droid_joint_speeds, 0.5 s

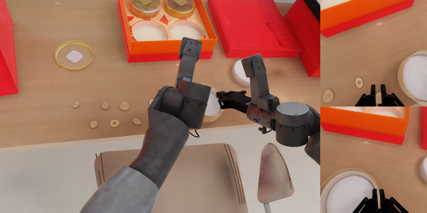R joints -3 46 -12 -107 56 38 -26, 498 -325 61, 77 0 -64, 0 -100 0, 4. L joints -51 -11 61 -59 -69 54 39, 533 -174 71, 49 -34 -80, -56 -83 1, 10. Camera 209 148 708, 41 -36 -84, -43 -89 18

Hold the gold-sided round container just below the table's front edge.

[0.00, 0.00, 0.00, 0.00, 0.00, 0.00, 0.00, 1.00, -0.03, 0.01, 0.05, 0.00, -0.07, -0.03, 0.02, 0.86]
